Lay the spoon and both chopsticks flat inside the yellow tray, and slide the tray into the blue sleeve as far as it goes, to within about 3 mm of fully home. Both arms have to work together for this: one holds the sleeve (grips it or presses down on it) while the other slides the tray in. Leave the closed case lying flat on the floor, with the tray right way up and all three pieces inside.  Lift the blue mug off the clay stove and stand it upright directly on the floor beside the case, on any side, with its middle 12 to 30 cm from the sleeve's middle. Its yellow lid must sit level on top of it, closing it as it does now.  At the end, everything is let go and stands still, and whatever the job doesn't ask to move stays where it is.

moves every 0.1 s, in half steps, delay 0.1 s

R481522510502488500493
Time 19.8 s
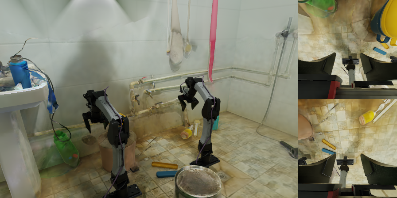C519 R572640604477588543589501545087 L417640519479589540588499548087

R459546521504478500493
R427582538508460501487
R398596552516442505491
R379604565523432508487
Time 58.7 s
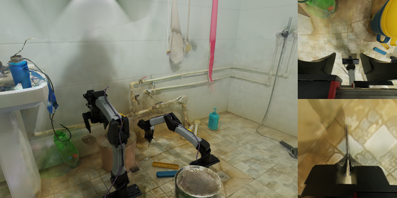C519 R501734642519577560597497475005 L417640519479589540588499548087

R504362389507452508496
R496378394513436517496
R498404394513424519496
R492418400514418521496
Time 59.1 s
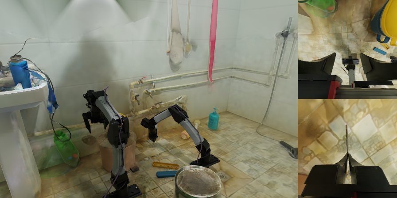C519 R510723621510580559599491495004 L417640519479589540588499548087

R482422401514414523496
R480422399514412523496
R482428395514412523496
R486434391514410523496
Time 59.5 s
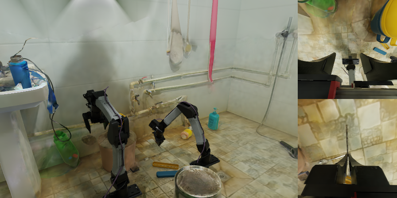C519 R518720602486582556594494534004 L417640519479589540588499548087

R489448386512410521496
R493458382512410521496
R493468380510410521496
R497476376510412521496
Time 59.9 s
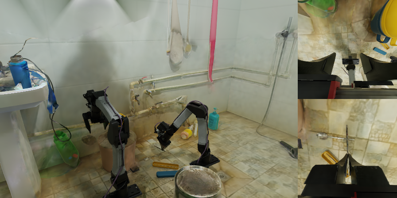C519 R524719583463582543573497569004 L417640519479589540588499548087

R497484378508412521496
R499490376508412521496
R490488398506426522496
R484484417506438522496
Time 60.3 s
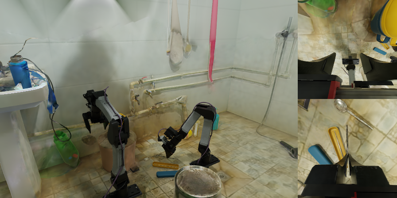C519 R532724561448583521535499594004 L417640519479589540588499548087

R470472454506460524496
R464466477506474524496
R461464491506484522496
R463464495504488520496
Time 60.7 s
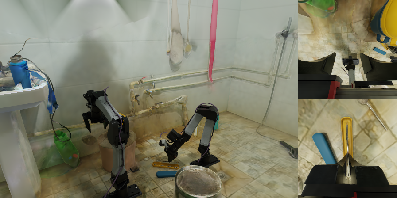C519 R532725556444582514523499597004 L417640519479589540588499548087

R467466494503490518497
R467466494503492518497
R472470496503494516497
R480480498503496510496
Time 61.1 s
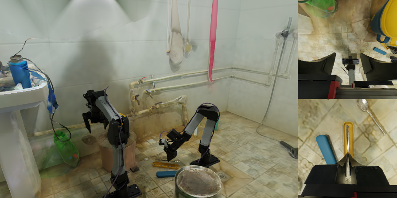C519 R529723556440579513520499598004 L417640519479589540588499548087

R490490499
R496496500
R496496500
R496496502
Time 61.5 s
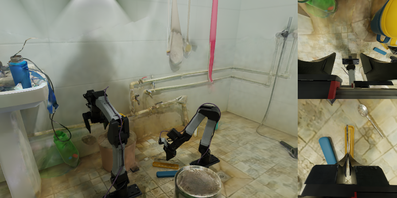C519 R528721555437577512518499598004 L417640519479589540588499548087

R496498502
R496498502
R496498502
R496498502
R498498502
R498498502
R496498502
R498498502
R494512504
R492528505500502500497
R492546507
R494558506498504498497
R498550506
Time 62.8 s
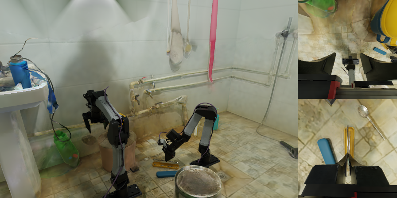C519 R526726556437577512518499598004 L417640519479589540588499548087

R502540504
R506534504
R514536501
R524540496498504494497
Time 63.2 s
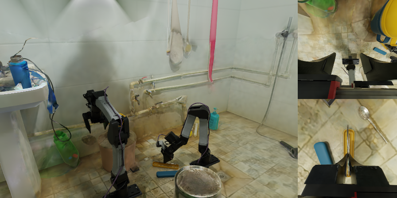C519 R523728557435575513518499598004 L417640519479589540588499548087

R528540496498504494497
R528534496497504492497
R530530496495502492497
R530524496495502492497
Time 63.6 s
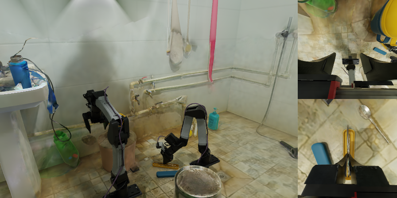C519 R522731557434574513518499598004 L417640519479589540588499548087

R530526494495504492497
R531526492495502490497
R533528491495502490497
R532524494495502490497
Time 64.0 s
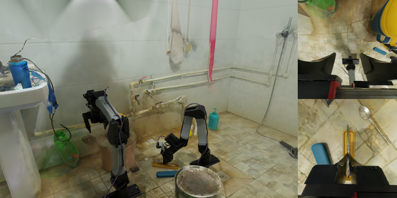C519 R524732557435575513518499598004 L417640519479589540588499548087

R520514494498502494497
R510508497
R510506499
R508506499
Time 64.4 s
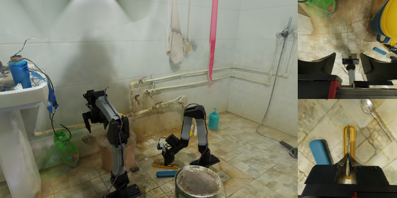C519 R525733556435575513518499598004 L417640519479589540588499548087

R508506499
R508506497
R508506499
R508506499
R508506499
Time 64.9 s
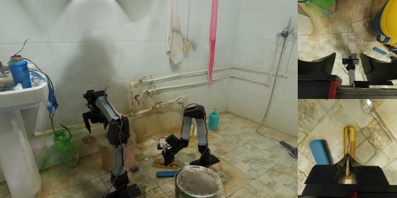C519 R525733556435575513519499598004 L417640519479589540588499548087

R508506499
R506504500
R506504500
hold
R492494503
R490492503
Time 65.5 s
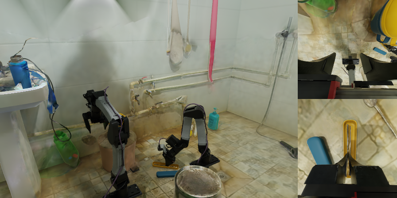C519 R527735555438578512519500598004 L417640519479589540588499548087

R490492503
R490492503500500504514
R490492503500500504509
R490492503500500504506
R490492505
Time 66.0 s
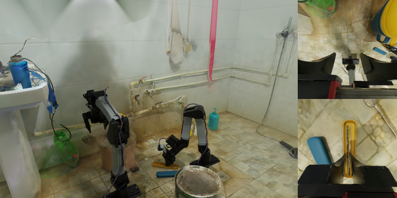C519 R527735555438578512519500598014 L417640519479589540588499548087

R490492505
R490492505
R490492503
R490468503
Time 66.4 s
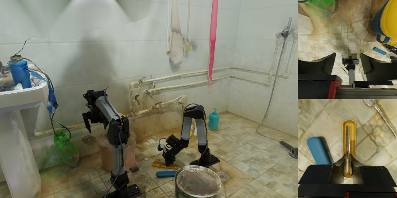C519 R527735556438578512519500598013 L417640519479589540588499548087

R490442503
R475416520502486502500
R467412535500472494500
R458452549499450484508
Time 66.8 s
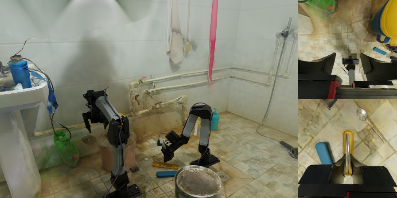C519 R522724559433573514519499598013 L417640519479589540588499548087

R456490550498430476508
R455526546498418472513
R457542539498412470508
R455542536498410476511
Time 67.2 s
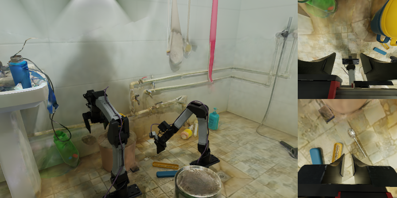C519 R509717574435576500495496600024 L417640519479589540588499548087

R453540536498410480506
R467540521497422482500
R486542505495436482500
R511536481491454485500
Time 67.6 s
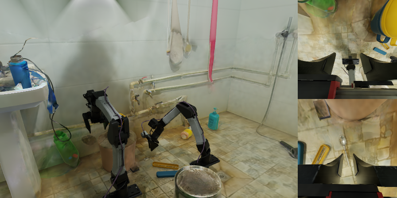C519 R496719586443580483461492592032 L417640519479589540588499548087

R522532470489470487500
R526528468487482489500
R520524472487488491500
R516522477489490493500
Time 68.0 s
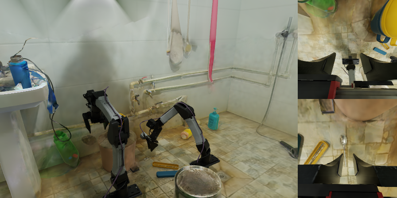C519 R496721585448582476450493586032 L417640519479589540588499548087

R512522479489492493500
R511520483492494495500
R507512487494496496500
R504504494
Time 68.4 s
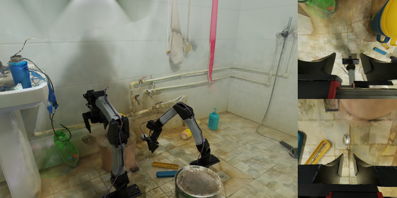C519 R498723583452583472447498585032 L417640519479589540588499548087

hold
hold
hold
hold
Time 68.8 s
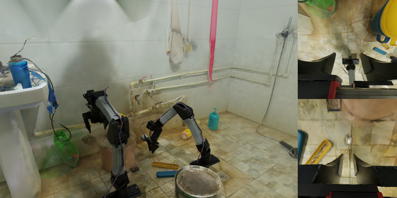C519 R498724582452583470446499584032 L417640519479589540588499548087

R500524502502500498500
R502548502502500496500
R504564504504500494500
R502570506506498496500
R497552508510498499500
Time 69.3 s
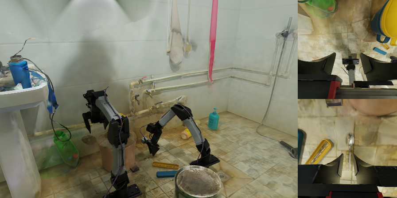C519 R500730581456584468446504584032 L417640519479589540588499548087

R495536510510500501500
R497526510510500503500
R499526508510500501500
R502526504508500499500
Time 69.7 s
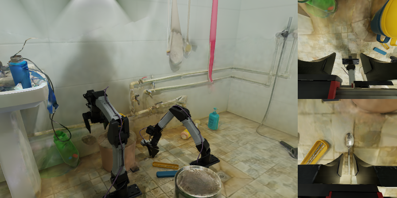C519 R499735582455583468446503584032 L417640519479589540588499548087

R506524502506500498500
R508518501506500498500
R508514501508500497500
R506514502508500497500
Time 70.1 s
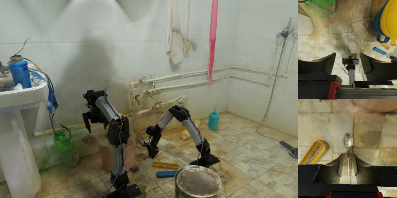C519 R498736582455583468445502584032 L417640519479589540588499548087

R506514502508500497500
R506512500
R506508500
R508508501
